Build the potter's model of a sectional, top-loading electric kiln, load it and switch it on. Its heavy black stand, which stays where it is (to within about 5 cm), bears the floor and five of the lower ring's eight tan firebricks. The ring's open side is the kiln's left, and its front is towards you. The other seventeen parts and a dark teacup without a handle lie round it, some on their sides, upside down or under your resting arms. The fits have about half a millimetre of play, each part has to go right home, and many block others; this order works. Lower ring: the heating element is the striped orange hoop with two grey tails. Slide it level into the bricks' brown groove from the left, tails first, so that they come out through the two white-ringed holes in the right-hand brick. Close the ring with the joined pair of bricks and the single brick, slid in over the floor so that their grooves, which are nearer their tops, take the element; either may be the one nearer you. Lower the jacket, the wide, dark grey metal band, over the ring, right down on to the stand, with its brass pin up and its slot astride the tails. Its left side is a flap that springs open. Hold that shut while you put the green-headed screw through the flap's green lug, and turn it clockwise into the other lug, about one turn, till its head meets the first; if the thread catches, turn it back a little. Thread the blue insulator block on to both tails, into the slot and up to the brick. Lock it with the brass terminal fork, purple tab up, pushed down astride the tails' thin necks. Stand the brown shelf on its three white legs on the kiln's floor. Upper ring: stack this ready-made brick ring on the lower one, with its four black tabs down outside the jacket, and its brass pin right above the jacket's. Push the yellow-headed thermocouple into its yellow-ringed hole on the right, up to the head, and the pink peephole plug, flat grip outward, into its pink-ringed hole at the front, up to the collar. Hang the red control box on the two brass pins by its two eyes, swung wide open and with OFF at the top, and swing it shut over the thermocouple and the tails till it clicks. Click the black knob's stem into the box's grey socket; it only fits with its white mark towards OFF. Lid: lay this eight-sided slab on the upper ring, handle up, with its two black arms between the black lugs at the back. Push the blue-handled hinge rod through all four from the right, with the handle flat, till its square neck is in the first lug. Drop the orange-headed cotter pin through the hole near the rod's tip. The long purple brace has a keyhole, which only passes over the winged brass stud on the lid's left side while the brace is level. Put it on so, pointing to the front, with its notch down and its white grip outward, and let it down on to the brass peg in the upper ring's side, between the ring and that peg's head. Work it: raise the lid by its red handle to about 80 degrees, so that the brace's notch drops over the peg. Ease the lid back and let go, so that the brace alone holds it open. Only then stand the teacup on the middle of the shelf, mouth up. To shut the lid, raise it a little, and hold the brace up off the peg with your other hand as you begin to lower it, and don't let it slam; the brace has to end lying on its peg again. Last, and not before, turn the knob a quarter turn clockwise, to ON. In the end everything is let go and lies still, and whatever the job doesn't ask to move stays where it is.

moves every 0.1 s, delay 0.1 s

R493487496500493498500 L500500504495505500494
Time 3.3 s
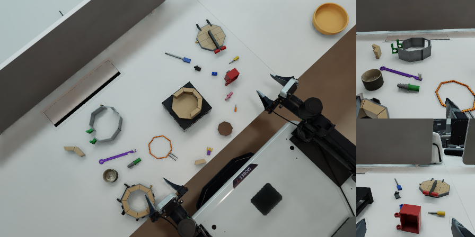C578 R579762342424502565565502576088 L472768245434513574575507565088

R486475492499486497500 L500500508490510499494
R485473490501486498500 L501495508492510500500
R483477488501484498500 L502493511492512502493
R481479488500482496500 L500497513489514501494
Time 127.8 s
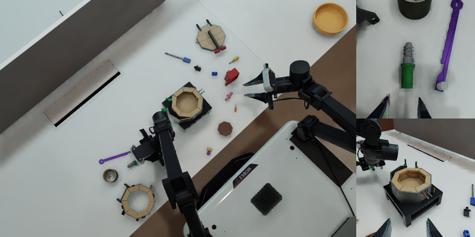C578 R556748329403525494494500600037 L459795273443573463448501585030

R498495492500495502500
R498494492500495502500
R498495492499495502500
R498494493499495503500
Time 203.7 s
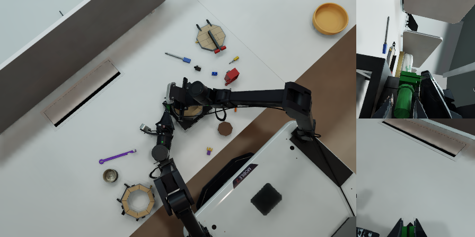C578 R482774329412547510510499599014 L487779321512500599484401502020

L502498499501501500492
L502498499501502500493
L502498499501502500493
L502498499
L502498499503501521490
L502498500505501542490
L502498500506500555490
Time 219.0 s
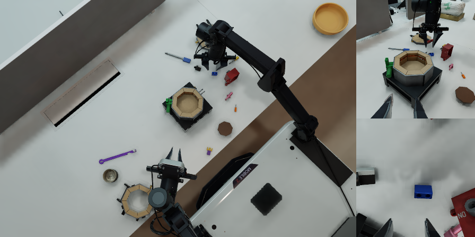C578 R533788366494598481600506496034 L494747278519522596598502480024

R517504516507505497500
R522510518508508496500
R520509521510509497500
R516503522510507498500
R513502519509504498500
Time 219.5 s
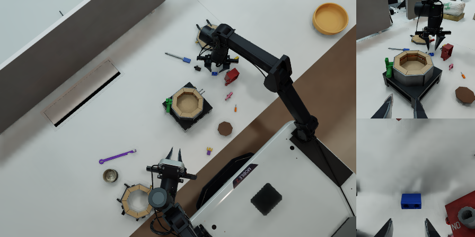C578 R536793366495598482599503489034 L494747278519522596598502480024

R511503517507503498500
R510503516506502498500
R510502515506502498500
R510503514506501498500
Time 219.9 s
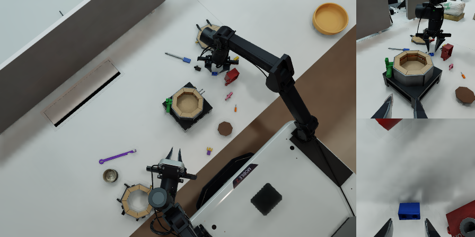C578 R537797366494599484599504488034 L494747278519522596598502480024

R510502514506501498500
R510500515506501498500
R510497516506502498500
R510495516506502497500
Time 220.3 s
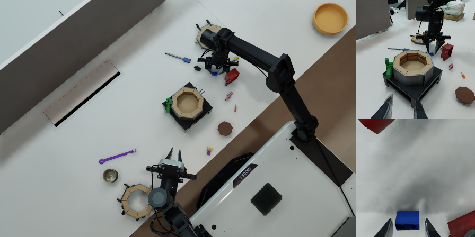C578 R537799366494599484599504487034 L494747278519522596598502480024

R511495515506501497500
R511495515506501497500
R512495515505501497500
R511495515505501497500
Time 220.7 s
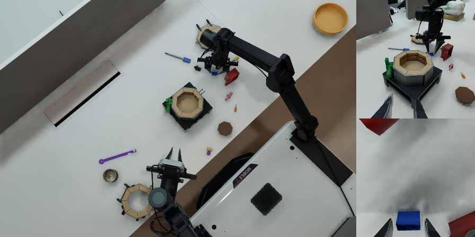C578 R537799366494599484599504487034 L494747278519522596598502480024

R511495515505501497500
R511496514505501497500
R512497514505501497500
R512497514505501497500
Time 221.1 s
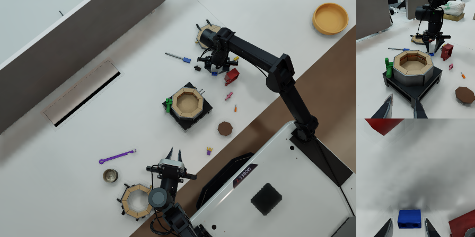C578 R536799366494599485599505487034 L494747278519522596598502480024

R512497514505501497500
R511496515506501497500
R511496515506501497500
R511496515506501497500
R511496515505501497500
R511496515505501498500
R511496515505501497500
R511496515506501497500
R511495514506501497500
R511496515505501497500
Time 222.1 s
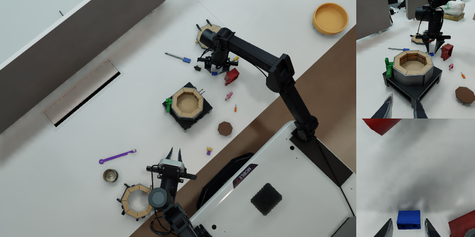C578 R537799366494599485599504487034 L494747278519522596598502480024

R511495515505501497500
R511495515505501497500
R512497514505501497500
R512497514505501497500
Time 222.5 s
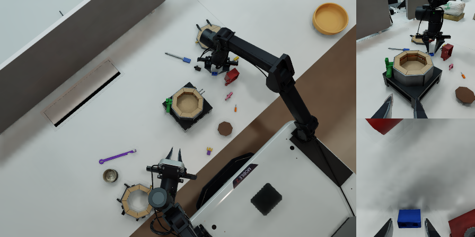C578 R536798366494599485599504487034 L494747278519522596598502480024

R512497514505502497500
R511496515505502497500
R511496515506501498500
R511496515506501498500
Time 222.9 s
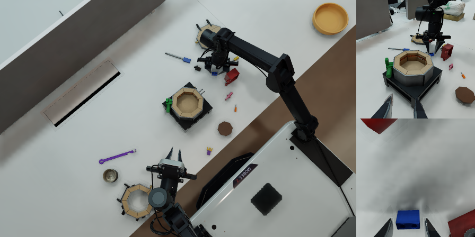C578 R537799366494599484599504487034 L494747278519522596598502480024

R510496515505501498500
R510494516505501498478
R510494515506501497478
R512495514505501497488
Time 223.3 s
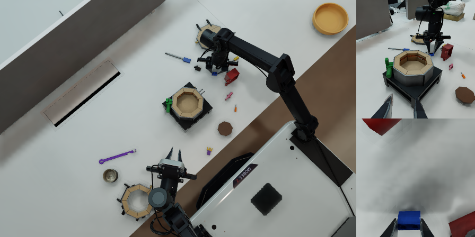C578 R536799366493599485599505487024 L494747278519522596598502480024

R512496514505501497490
R512496514505501497490
R512496514505501497490
R512496514505501497490
R511496514505501497490
R511495514505502497490
R512495514505502497490
R512496515505501497490
R512496515505501497490
R511495514505501497490
R511495514505501497490
R511496514505501497490
R512496514505501497490
R512496515505501497490
R511496515505501497490
R511496514505501497490
R511496514505501497490
R512497514505501497490
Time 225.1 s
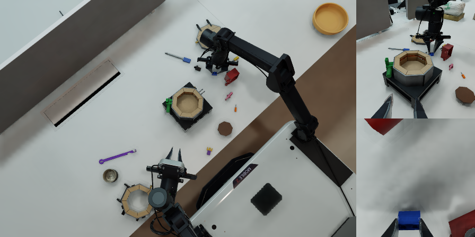C578 R536799366493599485599505487023 L494747278519522596598502480024

R512497514505501497490
R512497514505502497490
R511496515505502497490
R511496515505501497490
R511495515505501497490
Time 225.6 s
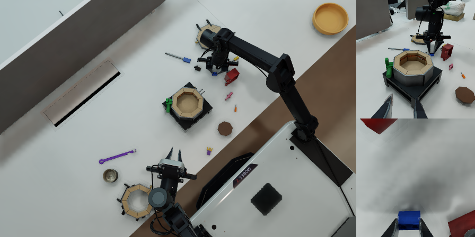C578 R537799366494599485599504487023 L494747278519522596598502480024

R511496514505501497490
R511497514505501497490
R512497514505501497490
R512497515505501497490
R511497515505501497490
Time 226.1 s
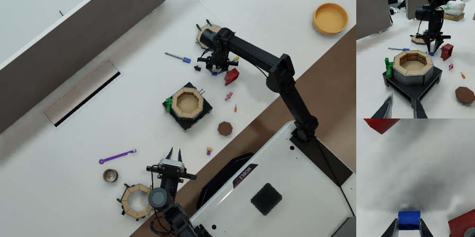C578 R537799366494599485599504487023 L494747278519522596598502480024

R511496515505501497490
R511496514505501497490
R512497514505501497490
R512498514505501497490
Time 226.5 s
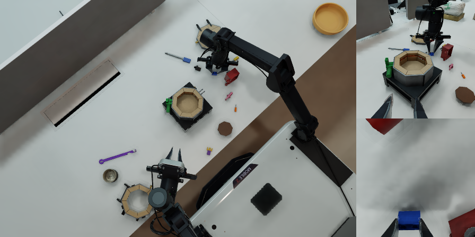C578 R536798366493599485599505487023 L494747278519522596598502480024

R511497514505501497490
R511496515505502497490
R511496515505502497490
R511496515505501497490
R511496515505501497490
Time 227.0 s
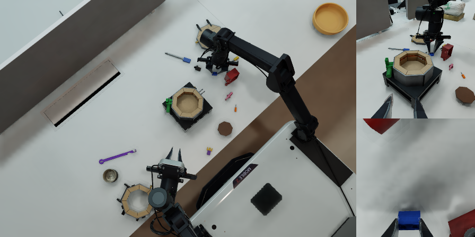C578 R537799366494599485599504487023 L494747278519522596598502480024

R511497514505501497490
R512498514505501497490
R511484514505501498490
R510469514505500499490
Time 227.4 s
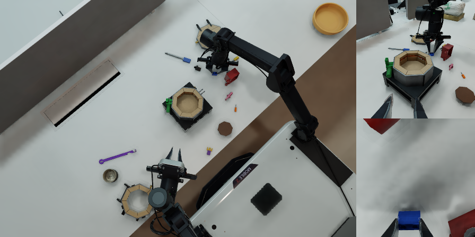C578 R537798366494599485599504487023 L494747278519522596598502480024

R504466516507495503490
R500471517507491508490
R495475518508488512490
R493475521509487514490
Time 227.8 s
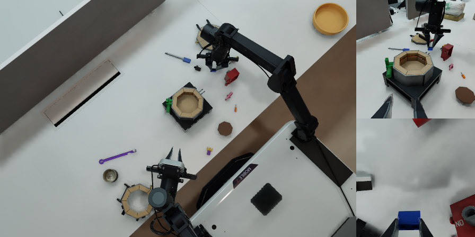C578 R534789367486598486599513495023 L494747278519522596598502480024

R493474522511486514490
R493475522511486514490
R494474522512486514490
R495474522512486514490
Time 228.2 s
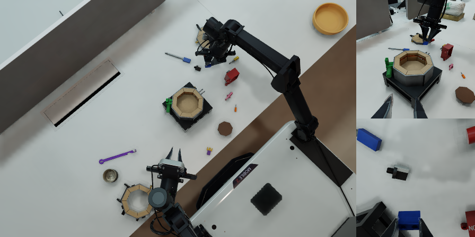C578 R527782369469594488594532514023 L494747278519522596598502480024

R496473522513486514490
R497474521514487514490
R498474521514487514490
R499475521514487514490
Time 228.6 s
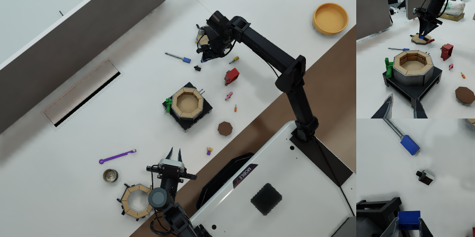C578 R523774372454588489581547534023 L494747278519522596598502480024

R501476520514487513490
R502477520515487513490
R504478519515487514490
R505480518515486514490
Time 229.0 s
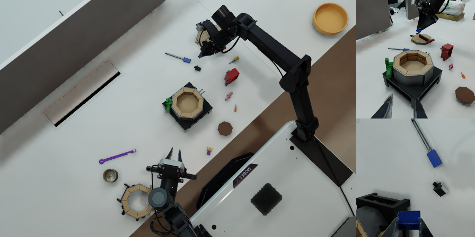C578 R520767374439578487561557556023 L494747278519522596598502480024

R506483517516486513490
R507486516516486513490
R509490513515486513490
R511492512515486513490
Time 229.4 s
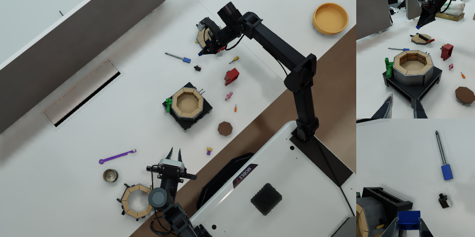C578 R521764375430569483541558570023 L494747278519522596598502480024

R512497509514486513490
R512500507514485513490
R512503503514485512490
R513505500513485512490
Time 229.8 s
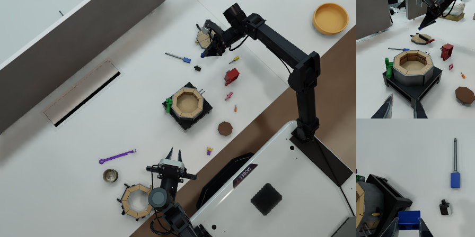C578 R523766373424560473515556581023 L494747278519522596598502480024

R513506497513484513490
R513507496513485514490
R512507494513485514490
R511506492513486515490
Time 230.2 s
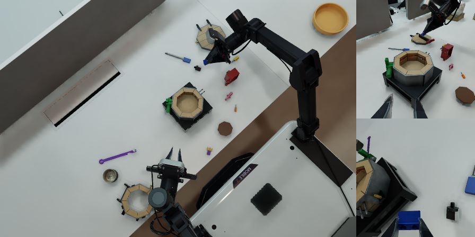C578 R526771367422550461488549586023 L494747278519522596598502480024

R510506490512486516490
R510506489512487515490
R510505489512488516490
R510506488512488516490
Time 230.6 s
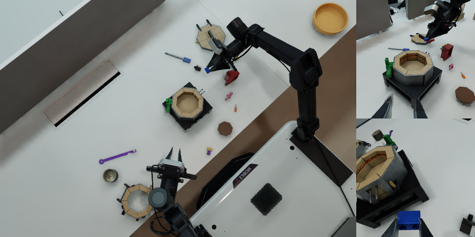C578 R528774359422538450463537586023 L494747278519522596598502480024

R509504488512489518490
R508504487512489518490
R507504495509494511490
R507503496508496510490
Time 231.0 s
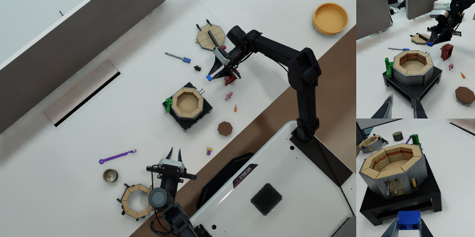C578 R529776352424527442444518581023 L494747278519522596598502480024

R507502496508496510490
R506502496508496510490
R505501500506498507490
R504502501505500504490
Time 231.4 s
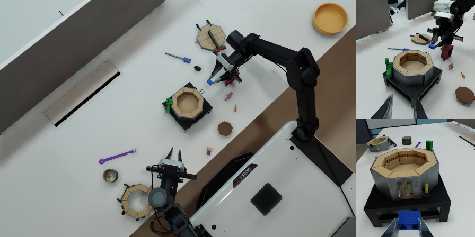C578 R530776348425521438437506578023 L494747278519522596598502480024

R503501501504500503490
R501500501505500503490
R500499501505500503490
R500499502505501503490
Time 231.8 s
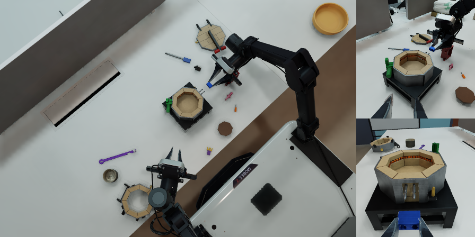C578 R529777345425519436435502576023 L494747278519522596598502480024

R501498504504501502490
R502498507504502501490
R504498508503502500490
R504499508503502500490
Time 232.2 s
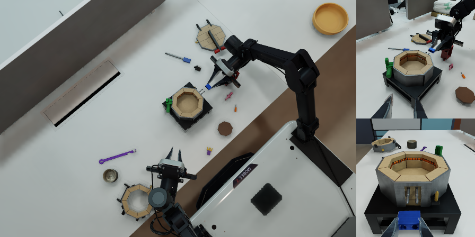C578 R528777343426518435434499575023 L494747278519522596598502480024

R504499508503502499490
R504499509503502499490
R504499509503502499490
R504500508503502499490
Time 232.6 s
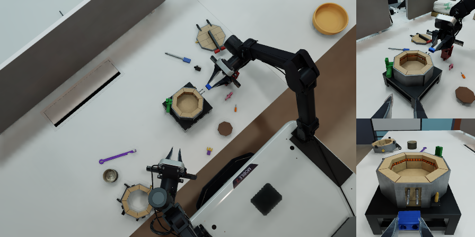C578 R528777343426517435434499575023 L494747278519522596598502480024

R504501508503503499490
R504501509503503500490
R504500509504502500490
R504498509503502500490
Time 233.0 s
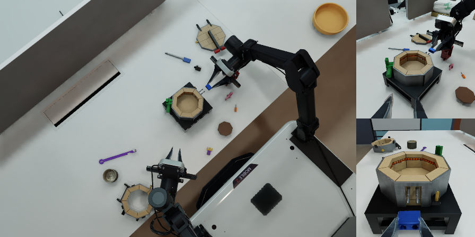C578 R528777343426517435434499575023 L494747278519522596598502480024

R504499509503502499490
R504500509503502499490
R504500508503502499490
R504501508503502499490
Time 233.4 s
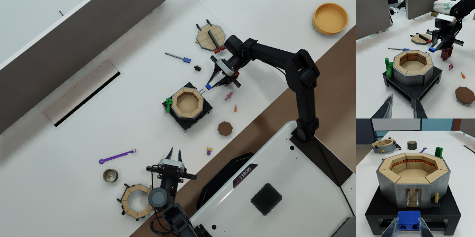C578 R528776343426517435434499575023 L494747278519522596598502480024

R504501509503503499490
R504501509503503499490
R504501509503502499490
R504499509503502499490
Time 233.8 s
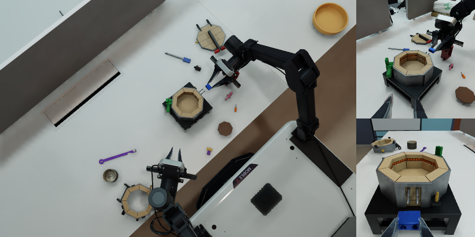C578 R528777343426517435434499575023 L494747278519522596598502480024

R504499509503502499490
R504501508503502499490
R504501508503502499490
R504501509503503499490
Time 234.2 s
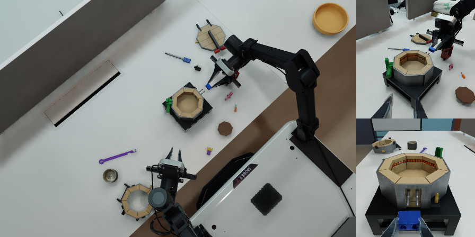C578 R528776343426517435434499575023 L494747278519522596598502480024

R504501509503503499490
R504501509503502499490
R504499509504502499490
R504500508503502499490
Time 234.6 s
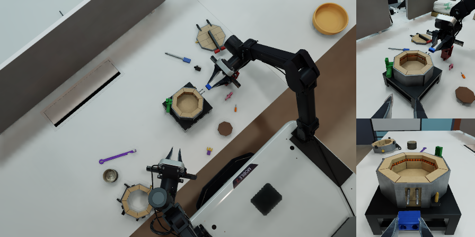C578 R528777343426517435434499575023 L494747278519522596598502480024

R504501508503502499490
R504501509503502499490
R501502507503503499490
R499502506502503499490
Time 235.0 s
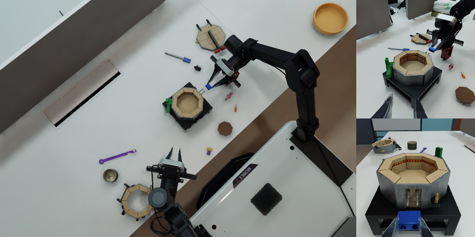C578 R528777343426517435434499575023 L494747278519522596598502480024

R497501505502503499490
R497499505502503499490
R499499507502503499490
R501498509503503499490
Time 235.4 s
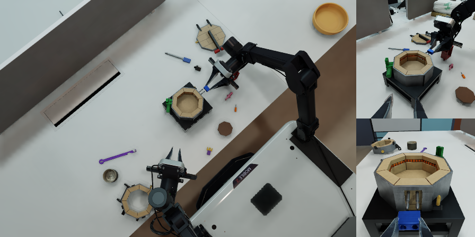C578 R526777341426517435434500575023 L494747278519522596598502480024

R503498510503503500490
R503499510503503500490
R503499510503503500490
R503499509503503499490
